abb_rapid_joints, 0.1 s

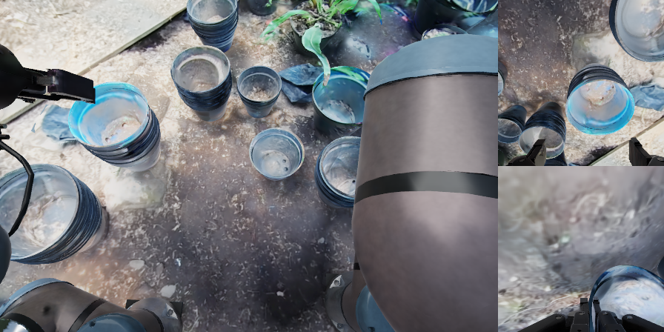R joints -12 -108 152 -106 -54 -106, 221 -483 72, 69 14 -71, 12 95 30, 6. L joints 72 -125 112 -101 -82 -15, 376 246 442, 44 -6 -90, 16 99 1, 87. Camera 79 -12 789, 38 -3 -92, -12 -99 -2
T_ROB_R: MoveAbsJ [-11.8,-107.7,151.6,-105.9,-53.8,-106.2], vmax, fine, tool0;
T_ROB_R: g_MoveTo 6.3;
T_ROB_L: MoveAbsJ [72.5,-125.4,112.1,-101.2,-81.9,-15.0], vmax, fine, tool0;
T_ROB_L: g_MoveTo 87.1;

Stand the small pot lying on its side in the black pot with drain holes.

T_ROB_R: MoveAbsJ [-11.7,-107.6,151.2,-105.7,-53.8,-106.1], vmax, fine, tool0;
T_ROB_R: g_MoveTo 0.0;
